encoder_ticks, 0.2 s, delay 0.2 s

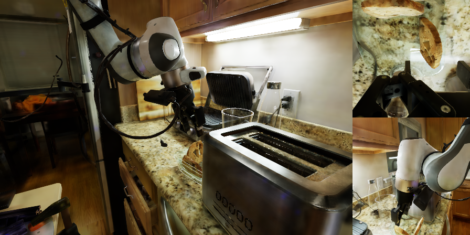R joints -5 8 17 -136 -26 158 30, 556 121 126, 28 -6 -96, -6 100 -8, 66. Camera 249 -345 351, 44 84 -30, 88 -47 -2
1995,2142,2242,505,1755,3844,2395,66

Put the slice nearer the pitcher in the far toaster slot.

2002,2212,2220,541,1692,3871,2439,66
